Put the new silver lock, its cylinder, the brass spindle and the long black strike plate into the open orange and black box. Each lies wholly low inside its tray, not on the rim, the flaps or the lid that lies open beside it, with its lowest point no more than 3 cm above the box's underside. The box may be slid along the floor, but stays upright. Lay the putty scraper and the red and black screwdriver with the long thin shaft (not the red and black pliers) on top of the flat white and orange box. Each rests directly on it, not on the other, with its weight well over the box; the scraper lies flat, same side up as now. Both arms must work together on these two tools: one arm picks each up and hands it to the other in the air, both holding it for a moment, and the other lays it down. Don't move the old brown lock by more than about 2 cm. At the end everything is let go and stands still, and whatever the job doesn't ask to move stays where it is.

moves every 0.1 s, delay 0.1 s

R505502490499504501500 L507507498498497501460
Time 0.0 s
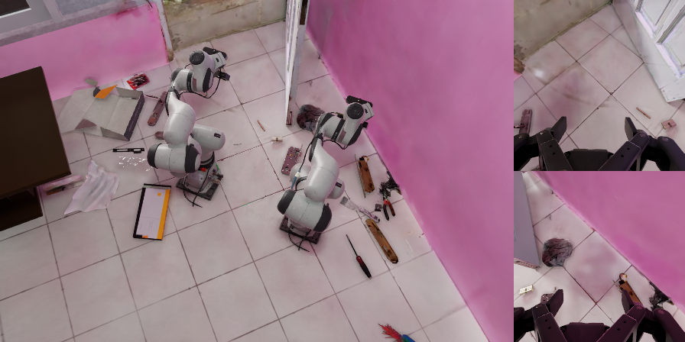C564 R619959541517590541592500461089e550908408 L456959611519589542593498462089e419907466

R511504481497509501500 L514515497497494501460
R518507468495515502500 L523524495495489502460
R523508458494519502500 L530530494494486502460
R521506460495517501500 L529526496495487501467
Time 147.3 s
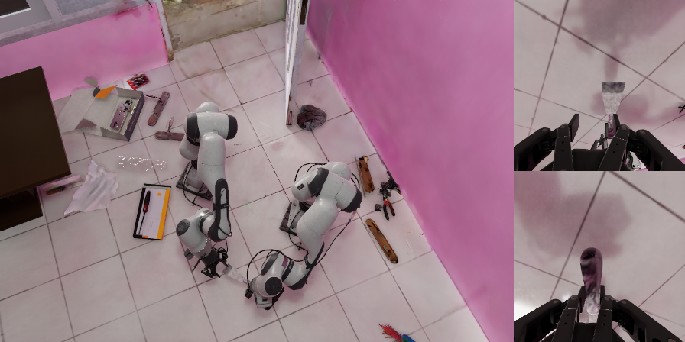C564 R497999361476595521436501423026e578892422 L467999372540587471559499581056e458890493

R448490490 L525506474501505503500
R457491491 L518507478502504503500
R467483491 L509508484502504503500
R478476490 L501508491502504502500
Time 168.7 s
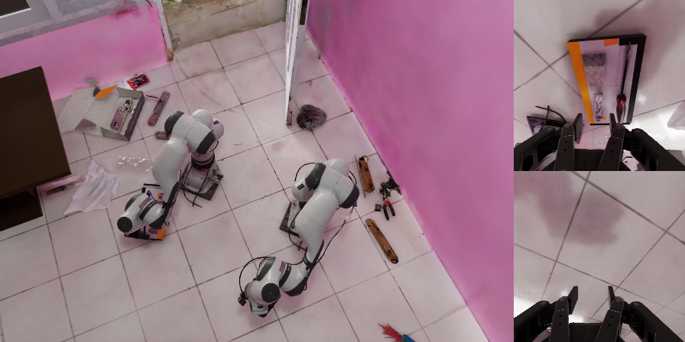C564 R492995350473594522437500422050e576890426 L373999449507588547401499516046e436890486

hold
hold
hold
hold
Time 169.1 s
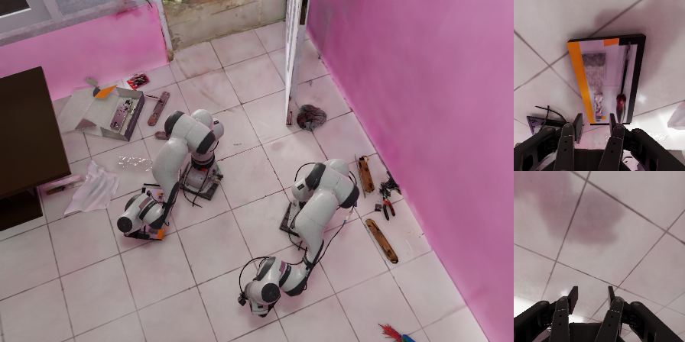C564 R492995350473594522437500422050e576890426 L373999449507588547401499516046e436890486

hold
hold
hold
hold
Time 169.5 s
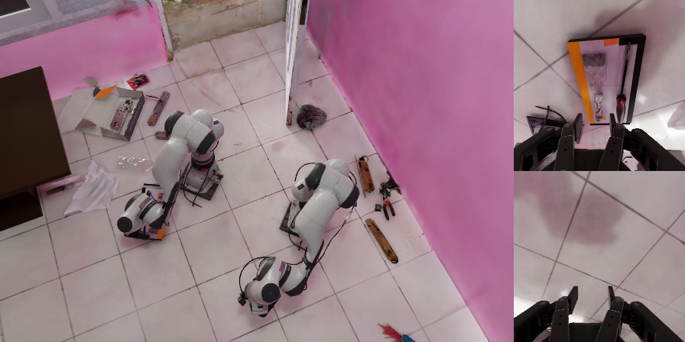C564 R492995350473594522437500422050e576890426 L373999449507588547401499516046e436890486

done
